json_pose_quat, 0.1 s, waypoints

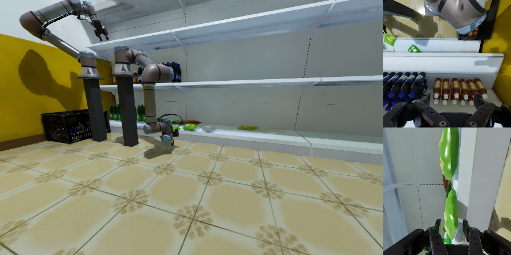R 217 -536 -954, 94 34 0, 0 0 -100, 46. L 262 271 -36, 47 1 -88, 0 100 1, 88. Camera -991 -1208 -608, 91 35 -23, 36 -93 0
{"right": {"position": [0.217, -0.536, -0.954], "rotation": [0.578, -0.579, 0.409, -0.406], "gripper": 0.046}, "left": {"position": [0.262, 0.271, -0.036], "rotation": [0.240, 0.000, 0.971, 0.007], "gripper": 0.088}}

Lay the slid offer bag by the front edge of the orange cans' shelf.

{"right": {"position": [0.229, -0.531, -0.956], "rotation": [0.581, -0.576, 0.405, -0.408]}}
